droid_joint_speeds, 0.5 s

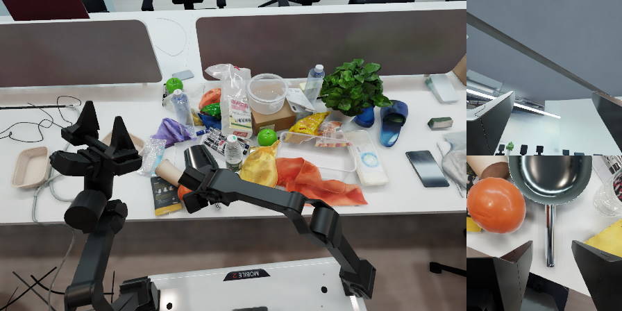R joints 60 127 111 -56 18 37, 299 100 81, 42 11 -90, 33 -94 4, 43. L joints 6 66 45 81 21 -40, 284 276 507, 50 -31 81, -63 -77 9, 85. Camera -80 45 876, 55 -3 -83, -8 -100 -2

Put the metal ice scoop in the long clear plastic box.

[-0.02, 0.05, -0.11, 0.17, 0.00, -0.01, 0.56, 0.00, 0.00, 0.00, 0.00, 0.00, 0.00, 0.01]
